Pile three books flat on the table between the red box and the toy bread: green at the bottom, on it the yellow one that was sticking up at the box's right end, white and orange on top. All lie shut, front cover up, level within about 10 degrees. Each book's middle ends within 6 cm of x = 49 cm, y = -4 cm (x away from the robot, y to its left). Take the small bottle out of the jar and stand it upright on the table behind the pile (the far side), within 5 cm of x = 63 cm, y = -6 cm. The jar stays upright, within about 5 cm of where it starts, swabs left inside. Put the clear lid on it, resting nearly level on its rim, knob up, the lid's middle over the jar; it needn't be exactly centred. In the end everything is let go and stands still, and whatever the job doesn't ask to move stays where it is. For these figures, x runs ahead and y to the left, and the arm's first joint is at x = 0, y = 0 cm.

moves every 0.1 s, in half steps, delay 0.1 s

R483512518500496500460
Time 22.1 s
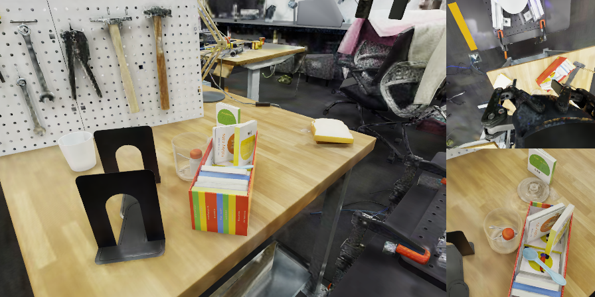C529 R566510377493600500413494452089e643418283

R467524537501494498460
R448538556499490497462
R436546568497488496473
R430548576498486495483
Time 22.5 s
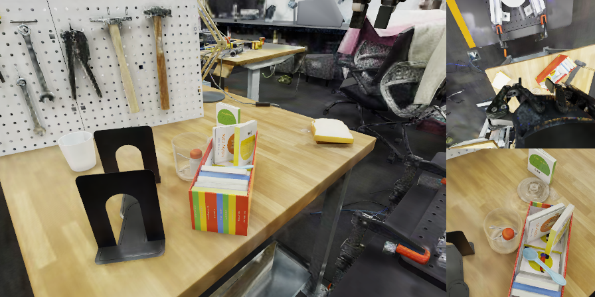C529 R562513381492600502413494450061e640416287

R427548581497486494493
R425548585497484494500
R425546585497484494500
R442534566497488496500
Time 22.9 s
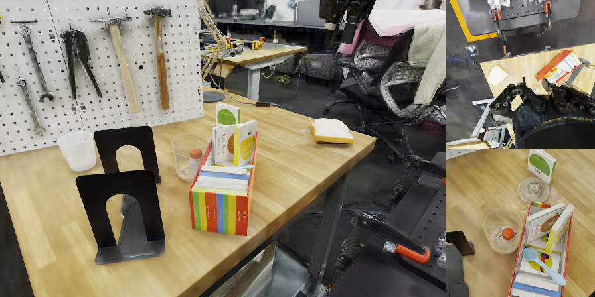C529 R553519389494600501417495445049e629409301

R442534566497488496500
R440536570499488497500
R433538575499488497500
R428544580499486497500
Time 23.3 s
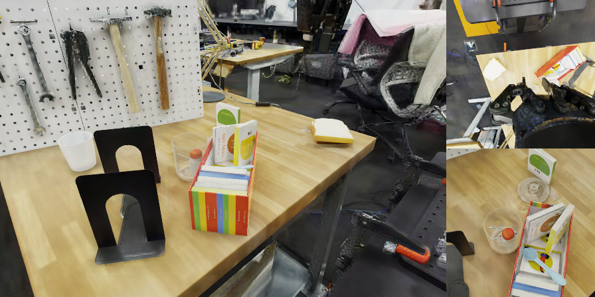C529 R545525398495600501420497441049e618407315

R426548583499486497500
R424550587499486497500
R444538567499490497500
R441538568499490497500
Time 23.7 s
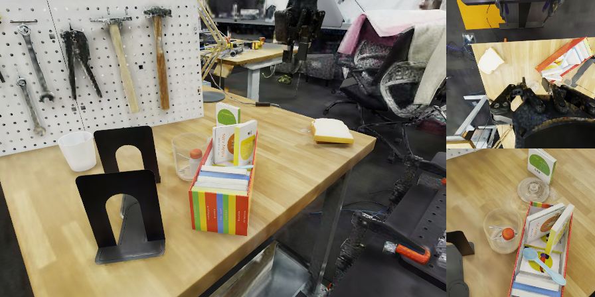C529 R537531407497600500423498436049e608408326

R440538570499488497500
R432542577501486498500
R427548581501486498500
R425552585501486498500
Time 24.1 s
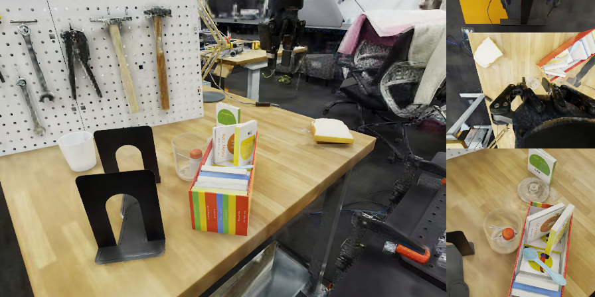C529 R529536415498600500426498432049e599411335

R424554587501486498500
R442540566501490498500
R440542566501490498500
R439542567501490498500
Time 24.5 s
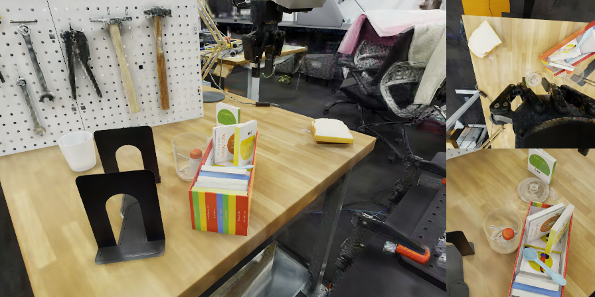C529 R522542423498600500429499429049e591416344

R431546574501488498500
R445536561501490498500
R445544561499492497500
R444548563499492497500
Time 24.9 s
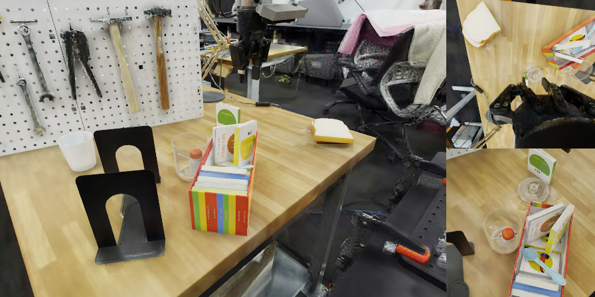C529 R515548430498600500432499427049e584422351

R443550565499492497500
R453542554499492497500
R458540548499494497500
R467536541499496497500
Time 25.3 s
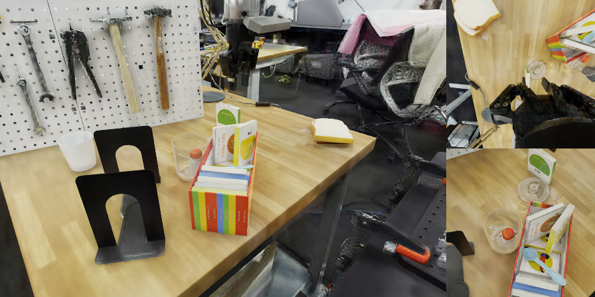C529 R508555437498600501433500425049e578430358

R470532539
R473528533
R478524529
R480520525
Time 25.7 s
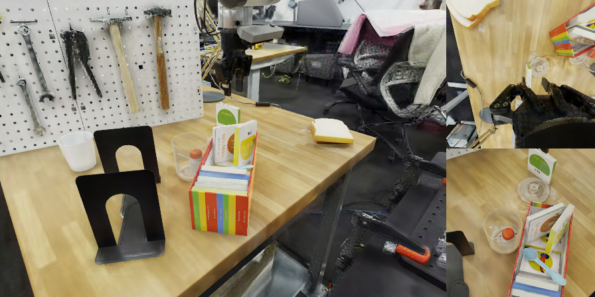C529 R505560441498600501434500425049e575435361

R483516523
R484514521
R484512521
R485512519
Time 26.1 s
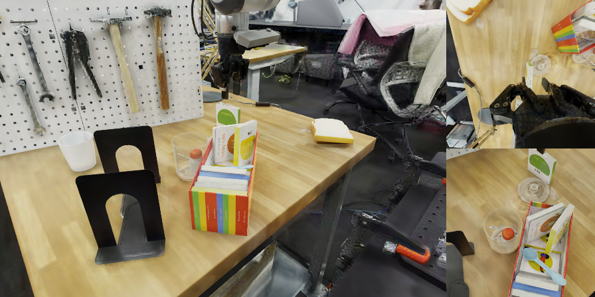C529 R503562443498600501434500425049e573438363

R489508517
R491506513
R494502511
R495500509
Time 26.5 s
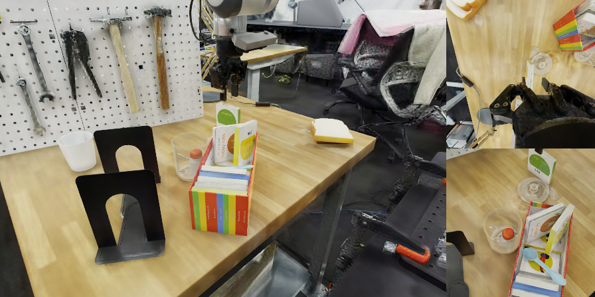C529 R502564444498600501434500425049e572439364

R495498509
R496498507
R496498507
R499500506
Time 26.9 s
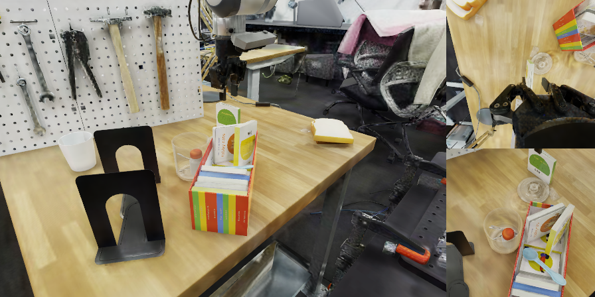C529 R502563444499600501434500425049e572440364

R500502504
hold
hold
hold
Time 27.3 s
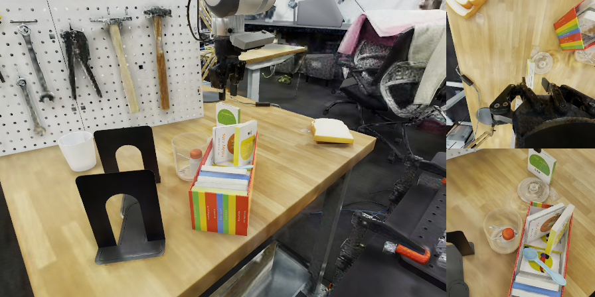C529 R502564445500600501434500425049e572441365

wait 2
R500518500
R500534500
R502542501
R498546504
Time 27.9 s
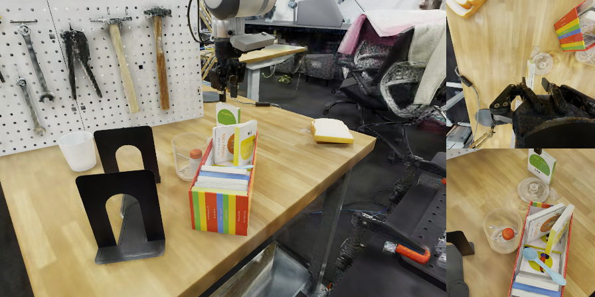C529 R502566445500600500434500424049e571442365

R495542509
R493536510
R493530510
R493524510
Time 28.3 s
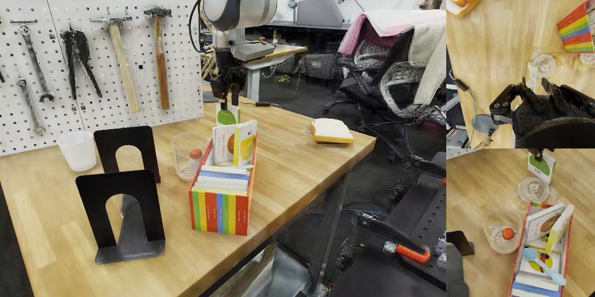C529 R503572444501600499434500424049e570445367

R493522510
R493522510
R493520510
R493516510
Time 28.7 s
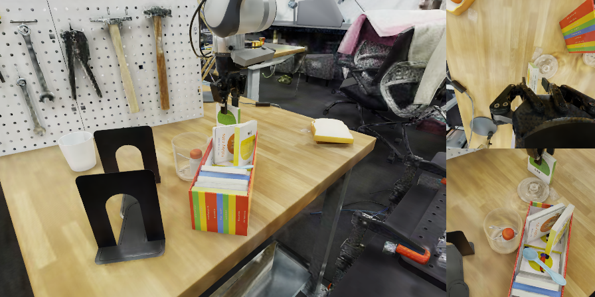C529 R503575444501600499434500424049e570446368

R493510510
R493506510
R494502508
R494502508
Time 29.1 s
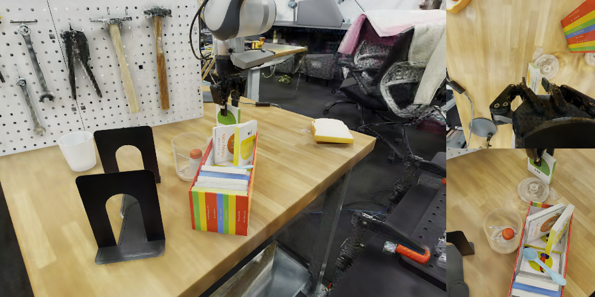C529 R503576445501600499434500424049e569447368

R495502504
R498504504
hold
hold
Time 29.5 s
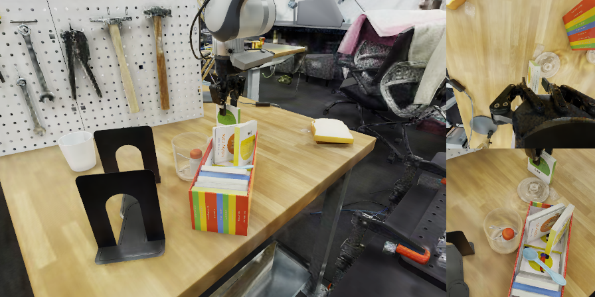C529 R502576446500600500434500424049e569447368

hold
hold
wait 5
R502498496498498499460
R502498496498498499460
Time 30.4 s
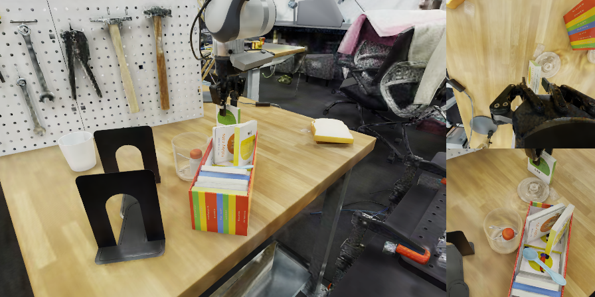C529 R502576446499600501435500424047e569448368

R502498496498500499460
R501498498498500499466
R501498498498500499476
R502498496498500499487
